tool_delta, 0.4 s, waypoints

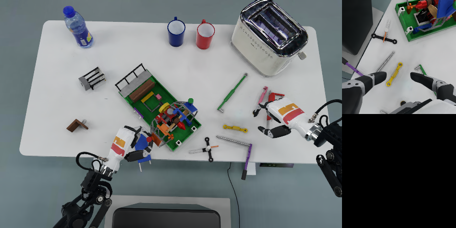R 271 799 219, -55 84 0, -34 -22 91, 33, tips -8 104 205, -9 160 209, -16 119 145, -37 123 145, -55 128 144. L -69 863 175, 93 33 19, -6 -36 93, 17, tips -16 125 183, -11 171 183, 1 134 131, 21 141 129, 39 150 128. Camera 1023, 0 96 29, 100 0 0

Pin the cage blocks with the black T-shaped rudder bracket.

R500500500500500500504t500500500i500499500m500500500 L496506504505505497483t500500500
